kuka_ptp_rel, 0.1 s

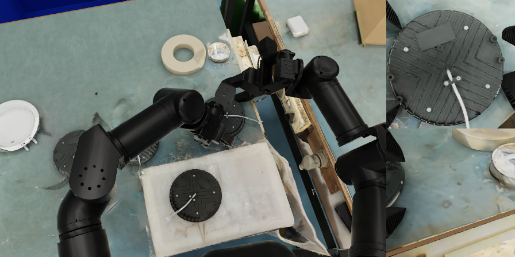R joints 117 -145 -133 -56 -152 59 -61, 582 -168 15, 22 53 -82, -30 -76 -57, 62. L joints 84 176 77 -68 142 60 46, 460 -81 -17, 14 -13 -98, -66 -76 1, 94. Camera 155 54 889, 36 -9 -93, -23 -97 0

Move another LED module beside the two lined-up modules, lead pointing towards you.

R: PTP_REL {A1 -0.01, A2 0.11, A3 -0.01, A4 -0.28, A5 -0.18, A6 -0.16, A7 -0.33}
R: GRIP(61.2)
L: PTP_REL {A1 0.67, A2 -0.19, A3 1.08, A4 0.06, A5 -0.17, A6 0.39, A7 0.83}
